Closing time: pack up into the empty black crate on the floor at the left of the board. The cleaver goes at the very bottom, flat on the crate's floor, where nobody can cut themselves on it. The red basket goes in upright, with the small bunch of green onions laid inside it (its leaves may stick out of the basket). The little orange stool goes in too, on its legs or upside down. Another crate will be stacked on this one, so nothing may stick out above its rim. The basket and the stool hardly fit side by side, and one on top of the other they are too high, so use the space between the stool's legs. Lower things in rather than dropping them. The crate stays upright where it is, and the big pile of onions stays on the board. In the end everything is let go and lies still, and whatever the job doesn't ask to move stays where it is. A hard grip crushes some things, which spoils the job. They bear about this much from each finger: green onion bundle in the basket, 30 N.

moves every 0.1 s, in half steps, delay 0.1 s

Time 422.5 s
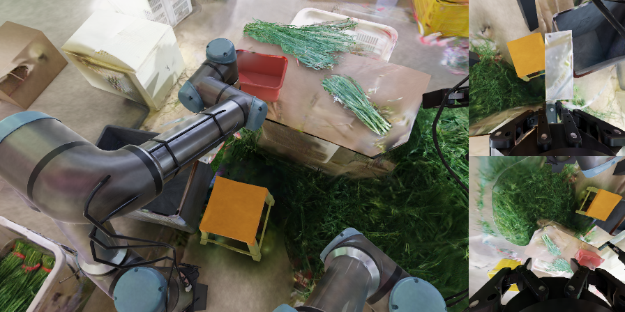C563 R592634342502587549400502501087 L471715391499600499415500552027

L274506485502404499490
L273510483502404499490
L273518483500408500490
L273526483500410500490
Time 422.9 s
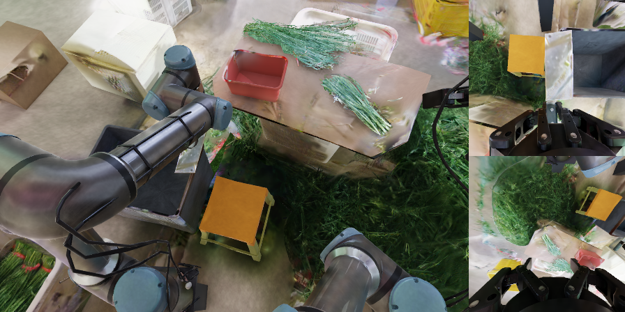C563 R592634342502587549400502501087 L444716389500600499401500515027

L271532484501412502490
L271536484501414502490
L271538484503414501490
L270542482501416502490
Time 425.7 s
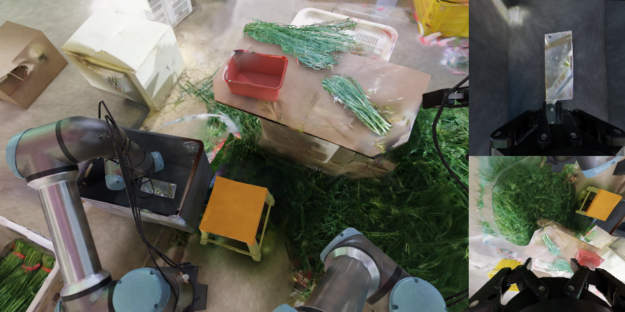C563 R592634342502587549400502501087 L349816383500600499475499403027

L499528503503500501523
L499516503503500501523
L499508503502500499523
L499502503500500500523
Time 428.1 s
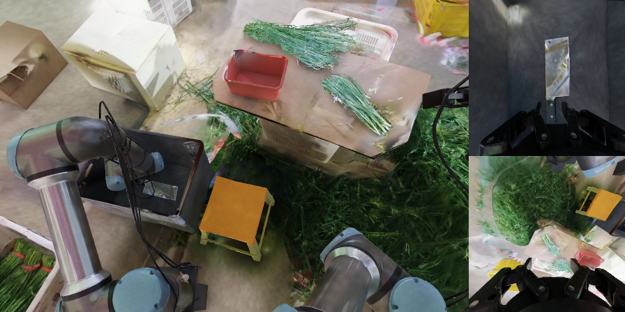C563 R592634342502587549400502501087 L349814383499600499475499403050

L500302500
L500292500
L499288498
L501282497
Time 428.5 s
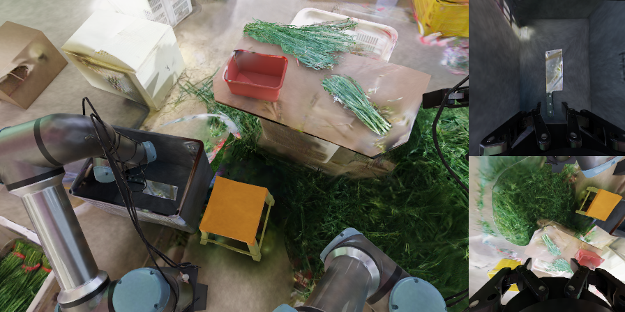C563 R592634342502587549400502501087 L349792383499600499475499403050

L501278497
L515288494500504500500
L528298494499510498500
L565332490500522496515
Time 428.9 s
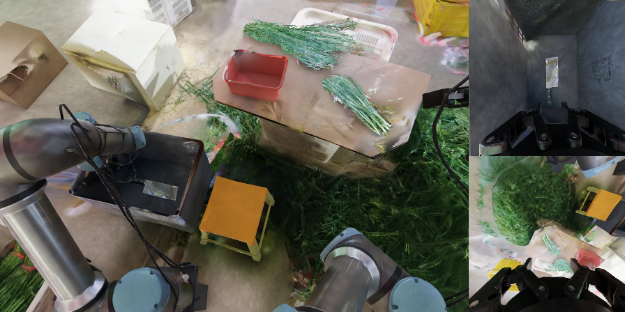C563 R592634342502587549400502501087 L350766383499600499475499403050

L597362486500534496515
L641402483499550494515
L673434480498562492515
L699460477497572490505
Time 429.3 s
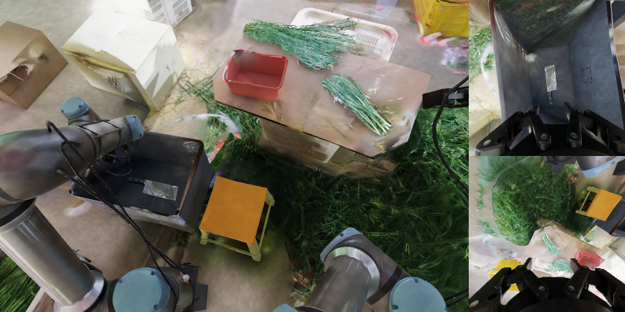C563 R592634342502587549400502501087 L360748382501600499463499407063

L713476474497576490500
L721484472496580488500
L726488472496582488500
L727490471496582488500
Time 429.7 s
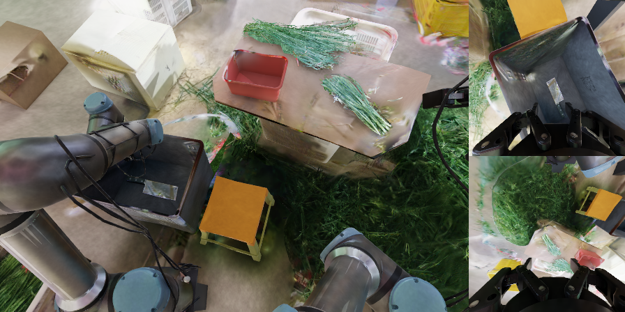C563 R592634342502587549400502501087 L384744379504600497437500423065

L729492470497582490500
L725496470497578490500
L718500471497574490500
L718504471497570490500
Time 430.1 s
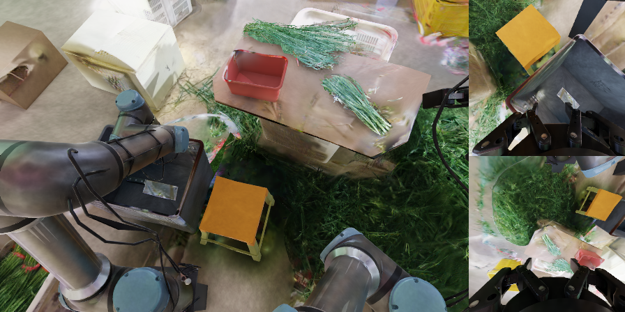C563 R592634342502587549400502501087 L412743376507600494415503448065

L721508472497570490500
L726510472497568490500
L727512471497568490500
L729516470497568490500
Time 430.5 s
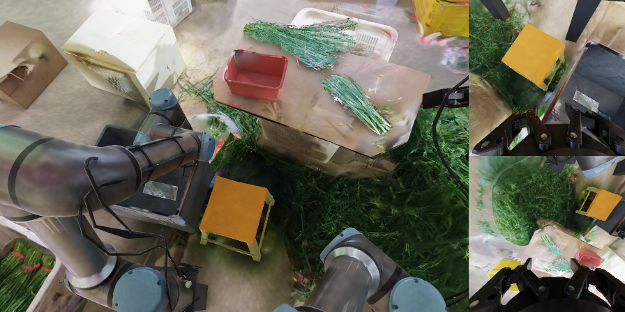C563 R592634342502587549400502501087 L438744373508599490403506475065

L730516472497568490500
L728520473497566490500
L727524474498564492500
L715544473498558492500
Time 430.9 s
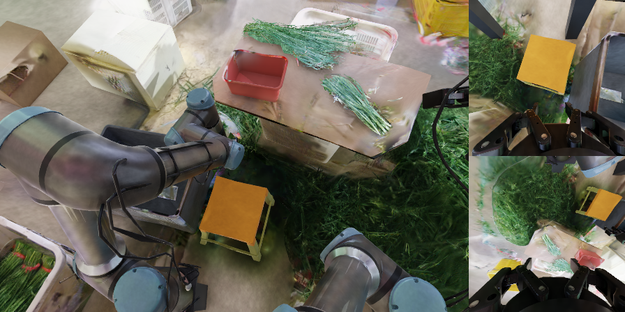C563 R592634342502587549400502501087 L465746370509599487400509502065

L704562474499550494500
L683596477497538495500
L664626480498528496500
L635654482496518497500
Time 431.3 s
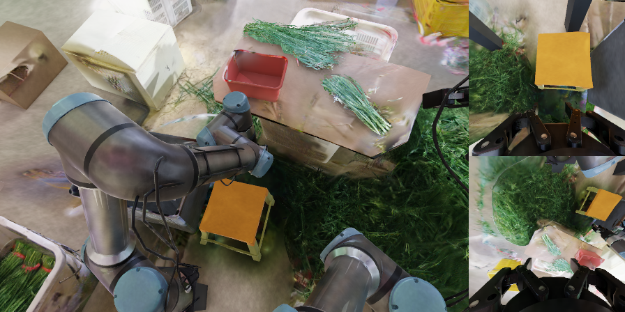C563 R592634342502587549400502501087 L489753367508598484403512523065

L614674484496512500500
L584682487492506502500
L561682487490504503500
L536680487486502503500
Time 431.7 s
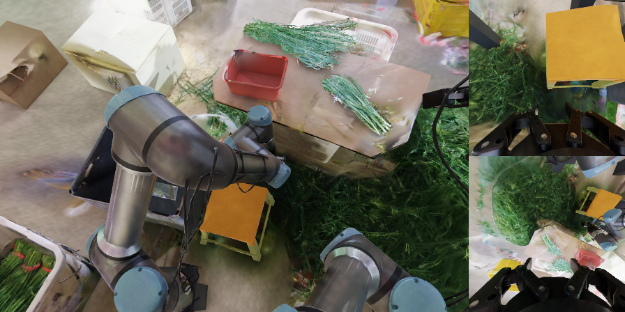C563 R592634342502587549400502501087 L504772365507598482405513529065

L520676487482502505500
L508664485480502506500
L502652483479504507500
L498630483480504506500
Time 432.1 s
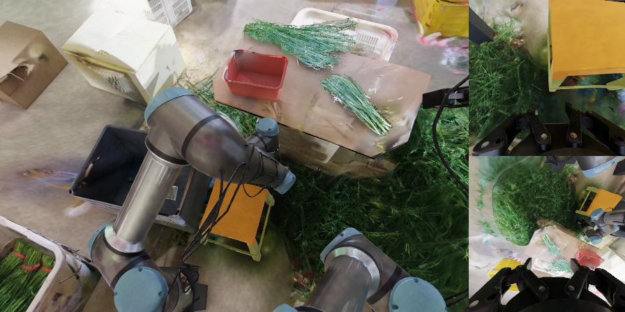C563 R592634342502587549400502501087 L507793364505597475405513529065

L495610482480504506500
L496582484484502504500
L495562487488502502500
L497540490492500502500
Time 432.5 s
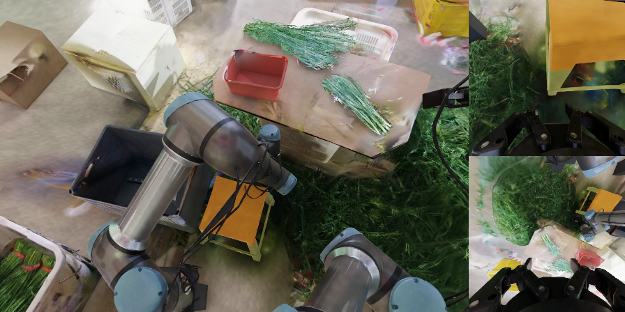C563 R592634342502587549400502501087 L507806362503595468405512529065

L497524495
L498514496
L499506498
L499504498
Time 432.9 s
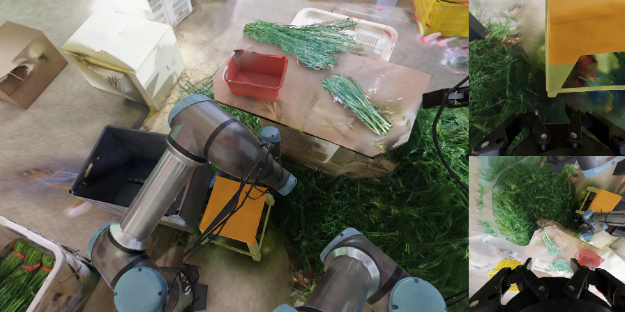C563 R592634342502587549400502501087 L507810361502594466405513529065

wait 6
L499506498497500499500
L499512494496502500500
L496528484490502503500
L493542474484504504500
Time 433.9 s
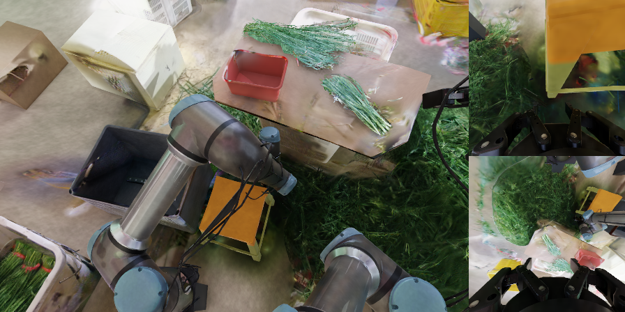C563 R592634342502587549400502501087 L506811361502593464405513529065

L491550466479504507500
L489554463474504507500
L487550459469504510500
L487546455464504510500
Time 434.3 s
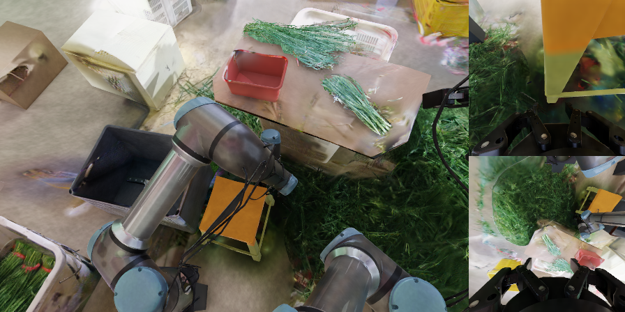C563 R592634342502587549400502501087 L505817357499590457405513529065

L487538455461506512500
L487532455459506513500
L488524461464506510500
L490518469471504509500
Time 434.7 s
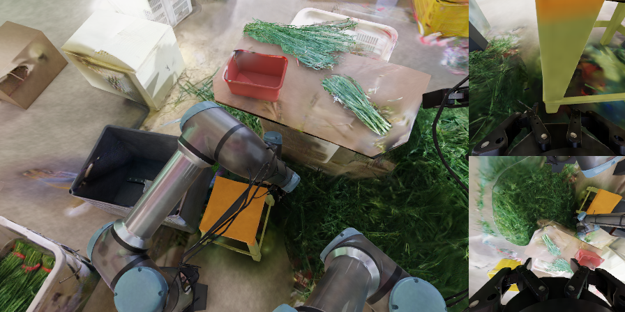C563 R592634342502587549400502501087 L504822352494582444405513529065

L493512479480502506460
L496506488488502502460
L497504495494500501460
hold
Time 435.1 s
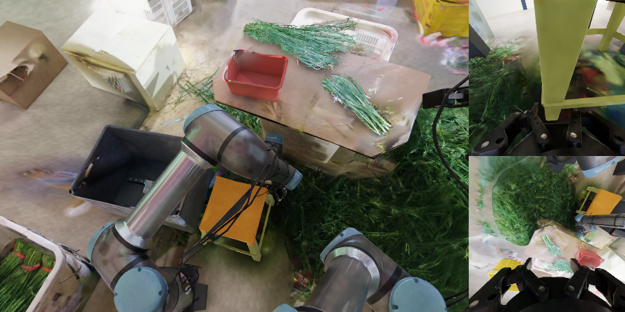C563 R592634342502587549400502501087 L503823349491576436405513529060

L499500498498500501460
L500500500500500500460
L500500500500500500469
L500500500500500500469
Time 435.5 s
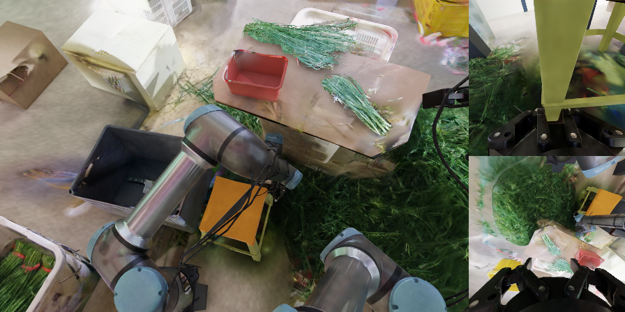C563 R592634342502587549400502501087 L503824349491576435405513529031

L500500500500500500469
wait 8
R499504507 L499492498502500499490
R498510513497498499500 L499486498506502499490
R497520529495496498473 L499468494512502496490
R498532542492494498473 L499450494518502495490
R497550565487490498473 L498424488522502495490
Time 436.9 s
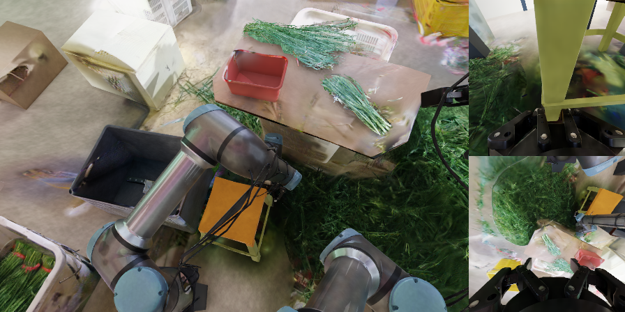C563 R591635343502587548400502501087 L502822348491577436405513529031

R494564585485486497490 L497402481526502493490
R492576604480482497485 L495380473524504494490
R490584617478480496500 L492366468522506495490
R488590629477480494500 L492356468515508499490
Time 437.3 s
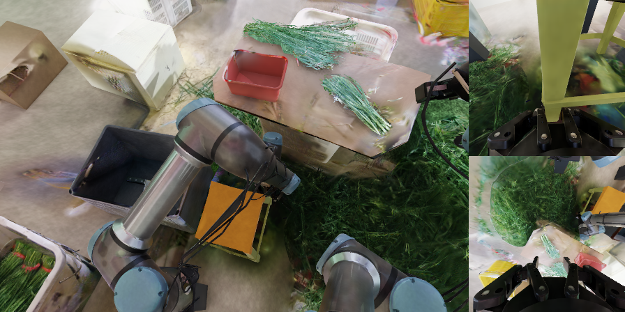C563 R591642352501590543400503495060 L502812346492582444406512531031

R487596636475478495500 L493352470508508502490
R486598639477478494500 L497342477500510509490
R488598638477478494500 L497334481491512514490
R487600641477478494500 L500328487485512519490
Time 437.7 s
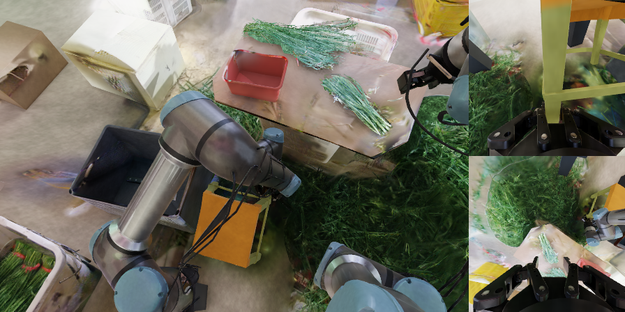C563 R589653368499594534401504486060 L501795342490584447407510535031

R488602643475478495500 L502322490480512522490
R487604645474478494500 L504324495477510524490
R487604645474476494500 L506326499474508528490
R488602643474476494500 L507332501480506527490
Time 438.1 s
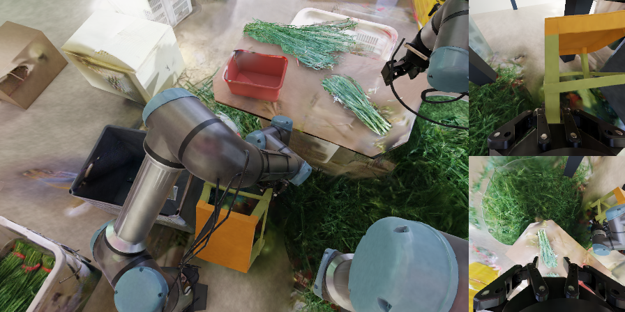C563 R588665385498597524403504477060 L501775341480579442408505539031

R487600641475476495500 L508336502486504525490
R488602638475478495500 L508358498510502515490
R488604638475478495500 L506376494534500504490
R489604628477480494500 L503412485560498493490
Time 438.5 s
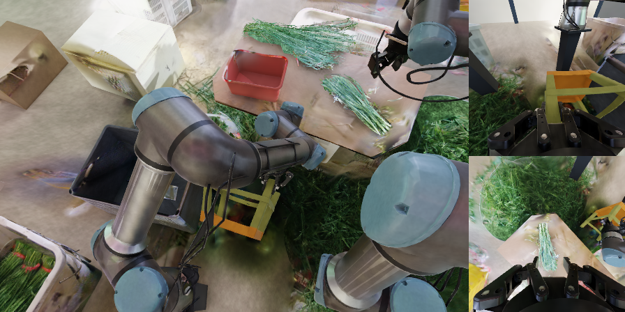C563 R587676402498599513406503467060 L501756341471573438408498540031

R490604617479480495500 L498442476577498483490
R491604598482484496500 L493480461589500475490
R492602582485486497500 L490508448595500470490
R494590560489490497500 L483532430584500471490
